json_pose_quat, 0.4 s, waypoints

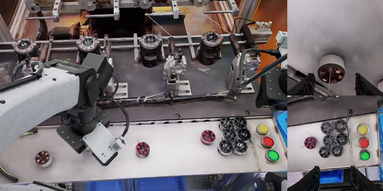R 176 -217 181, 24 7 -97, -17 -98 -11, 37. L 186 177 45, 8 11 -99, -72 69 1, 48. Camera -117 56 622, 60 -3 -80, -6 -100 0
{"right": {"position": [0.176, -0.217, 0.181], "rotation": [0.046, -0.988, 0.090, -0.119], "gripper": 0.037}, "left": {"position": [0.186, 0.177, 0.045], "rotation": [0.059, -0.392, 0.917, 0.033], "gripper": 0.048}}

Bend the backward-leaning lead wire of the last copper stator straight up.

{"right": {"rotation": [0.046, -0.988, 0.090, -0.120]}, "left": {"position": [0.197, 0.179, 0.045], "rotation": [0.064, -0.384, 0.921, 0.030]}}
